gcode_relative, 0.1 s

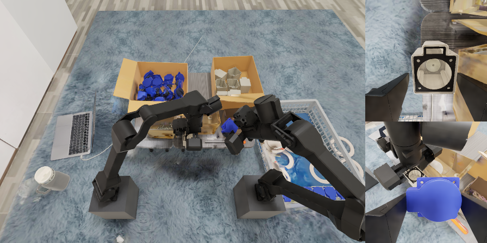R 169 -154 215, 47 54 -70, 75 -66 0, 59. L 219 -26 63, 0 3 -100, 100 0 0, 62. Camera -197 15 822, 55 0 -84, 0 -100 0

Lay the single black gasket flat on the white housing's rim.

T1 G91 G1 X0.0 Y0.0 Z0.0 A0.0 B0.0 C0.0 S48.1
T2 G91 G1 X0.0 Y0.0 Z0.0 A0.0 B0.0 C0.0 S64.7
